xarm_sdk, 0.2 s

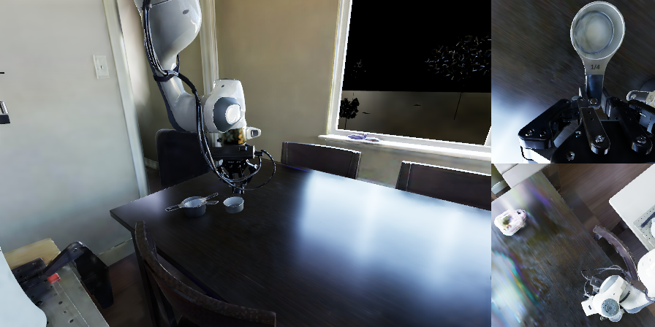R 592 63 136, 8 -1 -100, -53 85 -5, 23. Camera 69 -423 478, 71 62 -33, 65 -76 -1
arm.set_servo_cartesian([591.9, 63.0, 135.7, -177.1, 3.7, -148.1])
arm.set_gripper_position(226)

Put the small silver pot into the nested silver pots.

arm.set_servo_cartesian([609.7, 102.3, 131.7, -176.8, 5.5, -150.0])
arm.set_gripper_position(2)
